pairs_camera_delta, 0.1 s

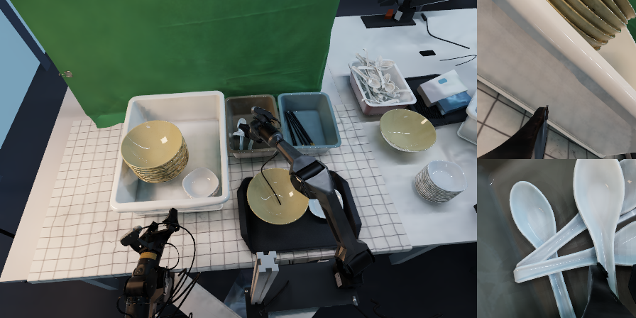R 64 -97 1173, -5 9 99, 90 43 1, 27. L -243 193 892, 6 -64 77, 72 -51 -48, 100. Camera 990, -2 -54 -84

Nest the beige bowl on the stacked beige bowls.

R: position x=+1 y=-6 z=-30 rotation rx=+0.2 ry=+0.0 rz=+0.1 grip=+1 | L: position x=+10 y=-3 z=-5 rotation rx=-3.2 ry=-0.7 rz=+6.2 grip=-42
